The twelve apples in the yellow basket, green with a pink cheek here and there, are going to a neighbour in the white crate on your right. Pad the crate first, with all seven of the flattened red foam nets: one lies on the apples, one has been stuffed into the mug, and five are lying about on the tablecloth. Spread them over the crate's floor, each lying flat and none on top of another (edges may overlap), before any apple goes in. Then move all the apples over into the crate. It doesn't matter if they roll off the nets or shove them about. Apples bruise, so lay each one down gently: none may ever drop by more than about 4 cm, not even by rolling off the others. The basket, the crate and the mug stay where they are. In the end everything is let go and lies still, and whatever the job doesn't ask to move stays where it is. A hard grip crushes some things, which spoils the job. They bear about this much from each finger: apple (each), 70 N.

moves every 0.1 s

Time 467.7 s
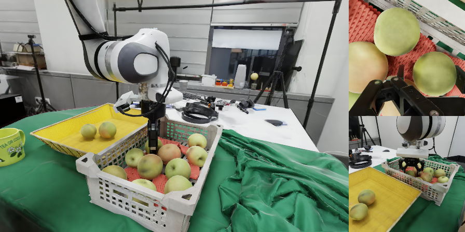C519 R488574374500600500490500600070e443422310

R498501497
R499501498
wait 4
R499490499
R499478499
R494459503
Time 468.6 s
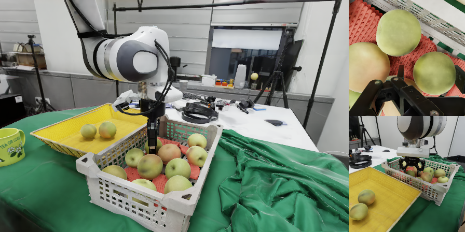C519 R487573373500600500490500600070e442422310

R490442508
R477438518499500500506
R465442525499501499506
R460458529499501499507
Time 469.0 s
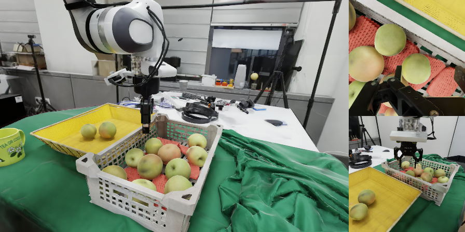C519 R482557377498600501489499599076e437415301

R461473530
R467484530498502498500
R470492531498502497500
R471495533498502497500
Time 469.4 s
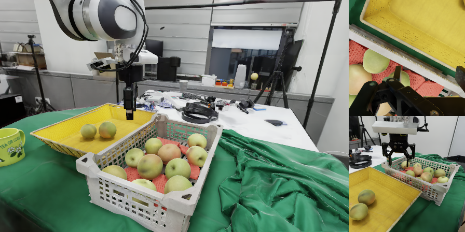C519 R468550385498600501488498599078e432413298

R470498534498502497500
R470501536498502498505
R470505538498503498505
R471508539498503497500
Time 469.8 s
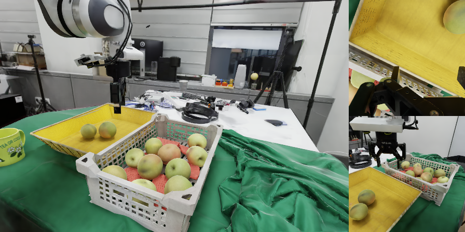C519 R455548394497600501488498599083e429414301

R471512539498502497500
R471516539498502497500
R472519539498502497500
R475525536498502497504
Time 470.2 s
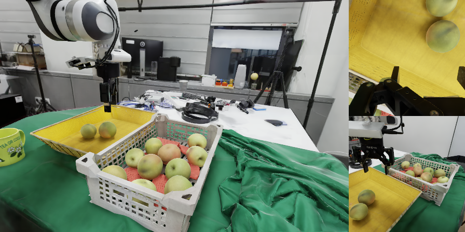C519 R444551402498600501488498599083e426417307

R480528533498502497500
R484529529498502497500
R489527527499502497500
R493522524499503498500
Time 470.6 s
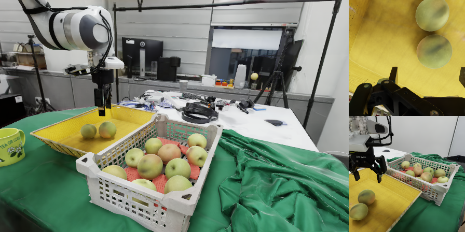C519 R438557407498600500488500599087e424421313

R497520521500503498500
R499518519500502498500
R499517517501502498500
R499517516501502498500
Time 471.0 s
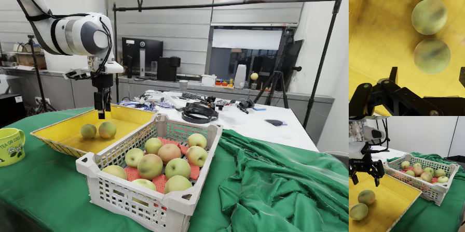C519 R436561409498600499488501599087e424424316

R499517516501502498500
R499517516501503498500
R498516516501503498500
R499514516502503498500
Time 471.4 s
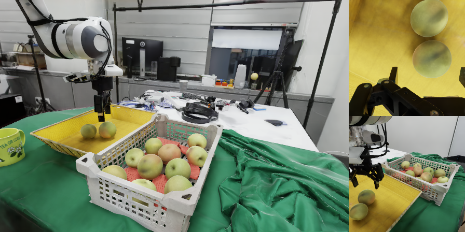C519 R436563409498600498488502599087e424426318

R499511515502502498500
R500509514502502498500
R501507514501502498500
R501507513501502498500
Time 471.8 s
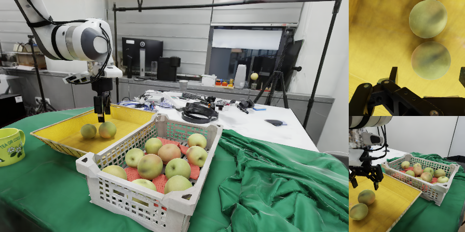C519 R435564410498600499488501599087e424426319

R501507513501502498500
R501507511
R501506508
R501504504
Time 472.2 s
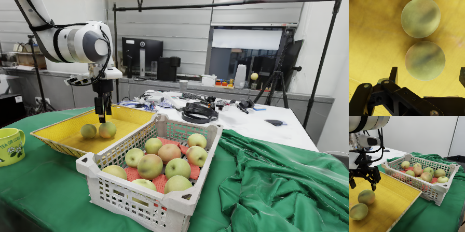C519 R435566413500600499490501599087e423428320

R501501502
hold
R501497499
R501497498
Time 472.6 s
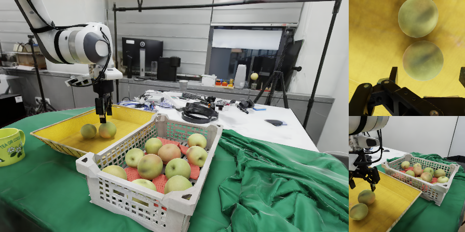C519 R436567414500600499490501599087e423429321

R500498497
R500498497
R500498497
R500498497
R500498497
R500498497
R501506496
R502515496
R502521496
R502525498
R502526501
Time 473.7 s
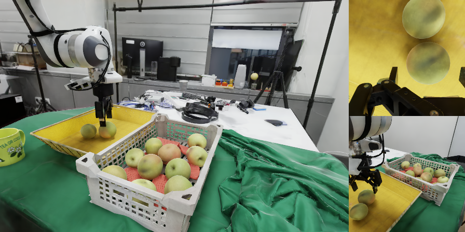C519 R436570412501600499490501599087e423430322

R501522502
R501519503
R500517504
R500516505
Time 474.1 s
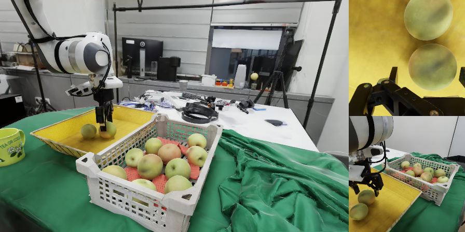C519 R436574411501600499490501599087e423432324

R499516505
R499517506
R499516506
R499513507
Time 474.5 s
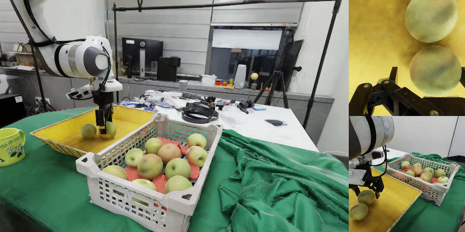C519 R436577411501600499490501599087e423433325

R500510507
R500508507
R500507507
R500507507
R499507506
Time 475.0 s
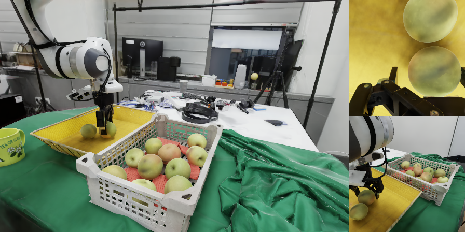C519 R436578412501600499490501599087e424434326

R499505505
R499503503
R499501502
hold
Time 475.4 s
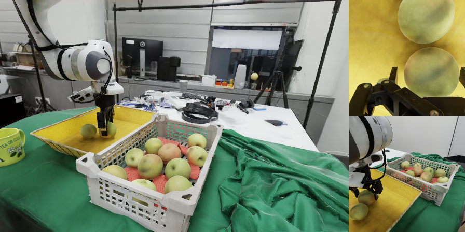C519 R436580413500600499490501600087e424436327

hold
R499498499
R500499498
R500499498
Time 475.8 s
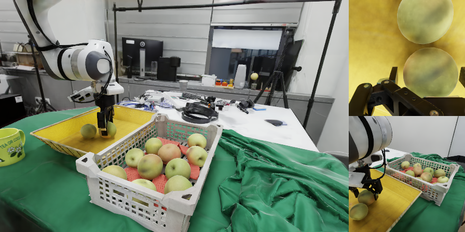C519 R436580413500600499490501599087e424436327

R500499498
R500499498
R500499498
R500499498
R500499498500500500460
R500499498500500500460
R500499498500500500460
